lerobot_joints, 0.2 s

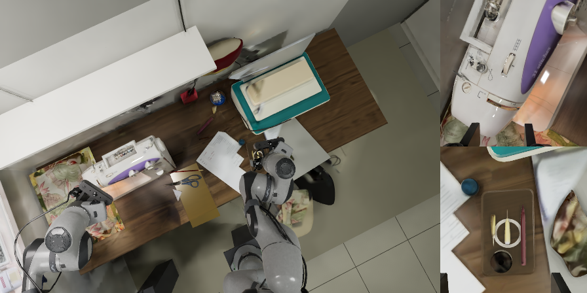R joints -21 -7 -12 -145 3 147 -24, 418 -563 195, 16 -4 -99, -22 -97 0, 88. L joints -17 -8 -2 -124 8 136 39, 570 128 355, 35 -2 -94, -84 -45 -30, 42. Camera 422 -338 1489, 10 -5 -99, -41 -91 0
{"right_j1.pos": -21.4, "right_j2.pos": -7.2, "right_j3.pos": -11.6, "right_j4.pos": -144.9, "right_j5.pos": 3.5, "right_j6.pos": 146.6, "right_j7.pos": -23.5, "right_grip.pos": 99, "left_j1.pos": -17.1, "left_j2.pos": -7.5, "left_j3.pos": -2.0, "left_j4.pos": -123.8, "left_j5.pos": 7.8, "left_j6.pos": 135.7, "left_j7.pos": 39.2, "left_grip.pos": 48}

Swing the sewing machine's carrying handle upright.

{"right_j1.pos": -21.3, "right_j2.pos": -6.7, "right_j3.pos": -11.6, "right_j4.pos": -144.5, "right_j5.pos": 3.6, "right_j6.pos": 146.6, "right_j7.pos": -23.7, "right_grip.pos": 99, "left_j1.pos": -18.3, "left_j2.pos": 2.3, "left_j3.pos": -3.1, "left_j4.pos": -112.1, "left_j5.pos": 10.0, "left_j6.pos": 131.3, "left_j7.pos": 46.5, "left_grip.pos": 48}
